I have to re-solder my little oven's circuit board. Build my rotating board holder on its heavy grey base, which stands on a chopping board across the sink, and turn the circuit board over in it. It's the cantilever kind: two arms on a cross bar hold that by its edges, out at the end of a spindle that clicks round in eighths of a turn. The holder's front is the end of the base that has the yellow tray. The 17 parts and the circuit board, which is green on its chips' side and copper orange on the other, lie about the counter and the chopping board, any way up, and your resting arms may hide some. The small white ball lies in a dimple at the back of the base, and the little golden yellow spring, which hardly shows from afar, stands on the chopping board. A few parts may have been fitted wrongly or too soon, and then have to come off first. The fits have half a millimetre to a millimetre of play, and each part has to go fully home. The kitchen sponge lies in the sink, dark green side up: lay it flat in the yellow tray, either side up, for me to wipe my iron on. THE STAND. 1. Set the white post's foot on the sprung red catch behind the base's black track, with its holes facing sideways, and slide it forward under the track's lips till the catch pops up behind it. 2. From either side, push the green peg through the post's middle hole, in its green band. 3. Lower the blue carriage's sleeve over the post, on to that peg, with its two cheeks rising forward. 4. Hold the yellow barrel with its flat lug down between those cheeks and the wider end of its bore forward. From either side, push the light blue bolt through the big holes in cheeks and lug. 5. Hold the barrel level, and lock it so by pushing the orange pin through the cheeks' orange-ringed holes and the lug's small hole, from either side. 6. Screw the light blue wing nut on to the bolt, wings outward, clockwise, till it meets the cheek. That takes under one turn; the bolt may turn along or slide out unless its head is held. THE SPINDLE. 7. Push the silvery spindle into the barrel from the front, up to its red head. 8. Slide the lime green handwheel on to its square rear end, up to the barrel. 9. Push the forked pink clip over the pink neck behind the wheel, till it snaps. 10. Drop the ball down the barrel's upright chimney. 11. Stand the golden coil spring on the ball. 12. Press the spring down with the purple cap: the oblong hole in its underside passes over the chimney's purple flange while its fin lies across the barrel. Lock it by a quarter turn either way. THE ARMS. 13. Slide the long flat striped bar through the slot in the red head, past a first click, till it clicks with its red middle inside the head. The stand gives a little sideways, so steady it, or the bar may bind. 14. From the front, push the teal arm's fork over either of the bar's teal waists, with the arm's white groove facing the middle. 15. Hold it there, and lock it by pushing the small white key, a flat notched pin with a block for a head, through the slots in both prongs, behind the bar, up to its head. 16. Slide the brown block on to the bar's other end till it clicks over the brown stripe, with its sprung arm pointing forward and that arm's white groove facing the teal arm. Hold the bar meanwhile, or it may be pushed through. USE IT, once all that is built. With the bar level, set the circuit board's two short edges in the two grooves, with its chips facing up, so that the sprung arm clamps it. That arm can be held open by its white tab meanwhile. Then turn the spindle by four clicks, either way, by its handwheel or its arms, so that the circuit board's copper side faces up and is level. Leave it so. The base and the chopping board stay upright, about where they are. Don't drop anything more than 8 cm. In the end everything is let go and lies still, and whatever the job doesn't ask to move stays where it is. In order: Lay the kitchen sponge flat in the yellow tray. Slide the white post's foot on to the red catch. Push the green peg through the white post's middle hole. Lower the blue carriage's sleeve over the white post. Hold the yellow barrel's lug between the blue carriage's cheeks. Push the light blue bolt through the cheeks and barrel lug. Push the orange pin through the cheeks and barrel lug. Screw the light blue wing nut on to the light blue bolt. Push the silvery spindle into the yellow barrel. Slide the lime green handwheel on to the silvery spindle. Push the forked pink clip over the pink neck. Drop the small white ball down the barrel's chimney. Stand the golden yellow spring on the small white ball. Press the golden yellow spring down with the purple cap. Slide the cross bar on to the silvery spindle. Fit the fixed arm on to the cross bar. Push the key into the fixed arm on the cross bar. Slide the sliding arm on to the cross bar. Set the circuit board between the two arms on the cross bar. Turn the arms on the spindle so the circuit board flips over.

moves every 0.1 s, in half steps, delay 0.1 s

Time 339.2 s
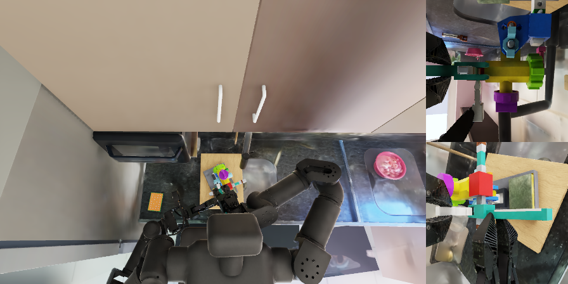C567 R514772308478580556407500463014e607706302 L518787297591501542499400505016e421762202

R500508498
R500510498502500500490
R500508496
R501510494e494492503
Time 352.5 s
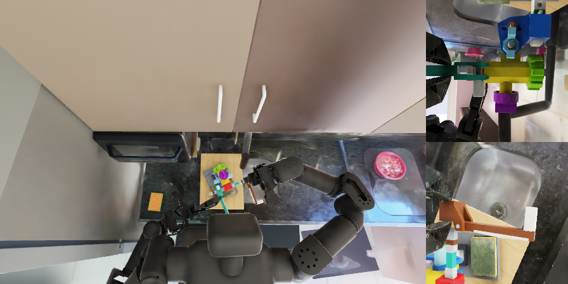C567 R554785322494597521407502463029e632718281 L518787297591501542499400505016e421762202

R494498497
R496500498
R496500498
R494500499
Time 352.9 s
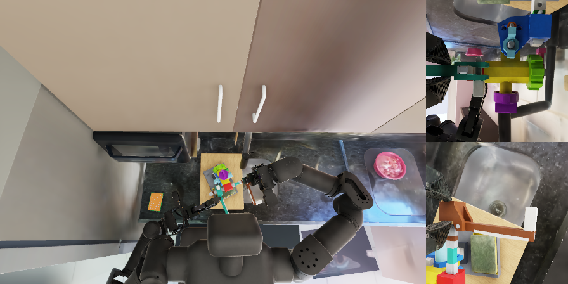C567 R553784322494598521407502463029e632718282 L518787297591501542499400505016e421762202

R494500497
R491500495
R494500497
R494500497
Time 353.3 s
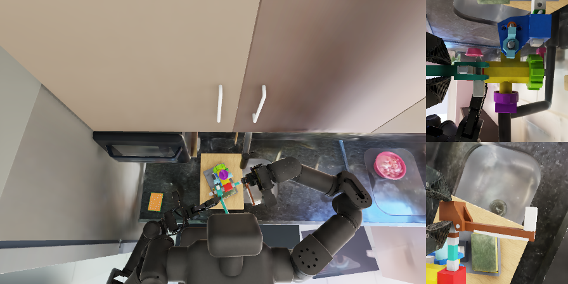C567 R551784321494598521407502463029e631718282 L518787297591501542499400505016e421762202

R494500497e495490509
R491500495e495490509
R494500497
R494500497
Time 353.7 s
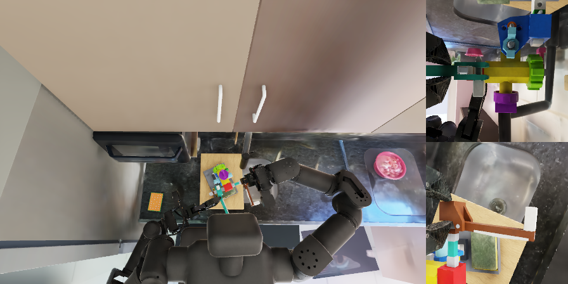C567 R550784321494598521407502463029e631718283 L518787297591501542499400505016e421762202

R494500497
R489500495
R492500497
R492500497
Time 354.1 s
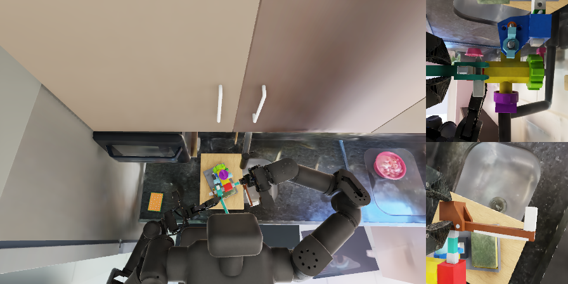C567 R548784320494598521407502463029e630718284 L518787297591501542499400505016e421762202

R494500497
R494502497
R494502497
R491500495e493490509
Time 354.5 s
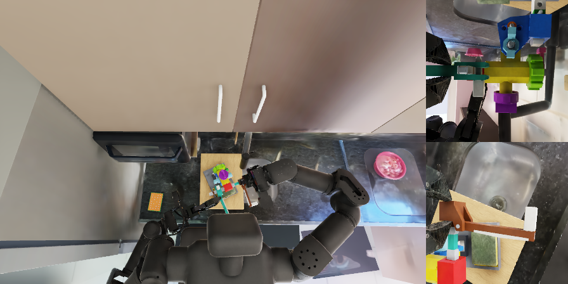C567 R547784320494598521407502463029e629718285 L518787297591501542499400505016e421762202

R489500495e493488511
R492500497
R496500498
hold
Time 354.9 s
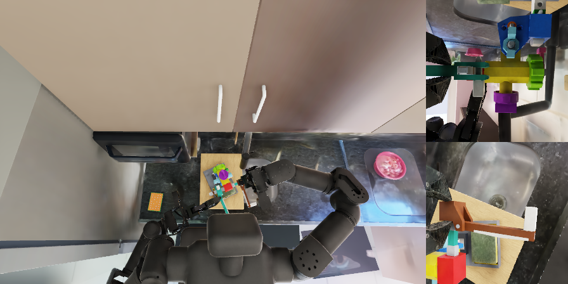C567 R546784319494598521407502463029e629717286 L518787297591501542499400505016e421762202

hold
hold
R500500498498500498514
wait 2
R502500502500500500496
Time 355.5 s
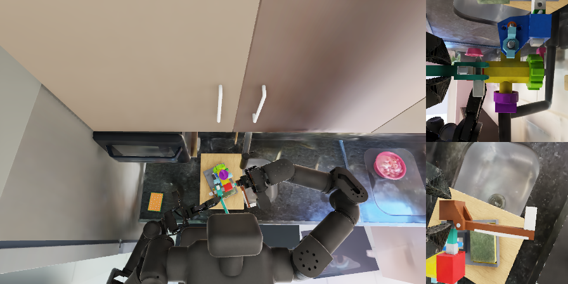C567 R546784319494598520407502463041e628717286 L518787297591501542499400505016e421762202

R502500502500500500492
R502500502500500500493
hold
hold
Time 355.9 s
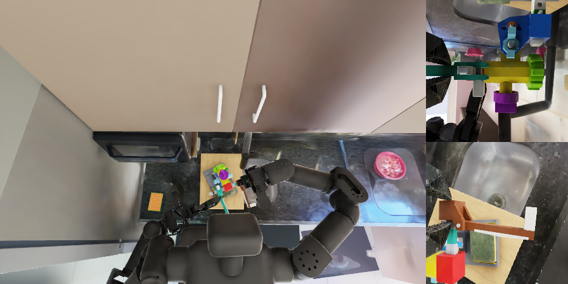C567 R546785319494598520407502463034e628717286 L518787297591501542499400505016e421762202

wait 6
R496500498
R494500499
R492500497
R489500495
R489502495
